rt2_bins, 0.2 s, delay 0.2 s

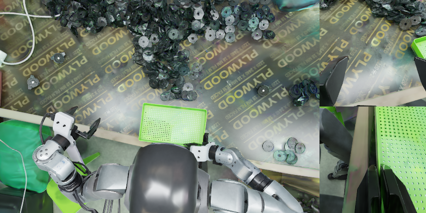R 85 -57 50, 5 78 -62, 100 1 9, 3. L 154 282 190, 75 -31 -59, -34 -94 5, 82. Camera 144 13 851, 10 6 -99, 12 -99 -5

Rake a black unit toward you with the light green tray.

0 128 128 120 128 128 128 255 128 128 128 128 128 128 0
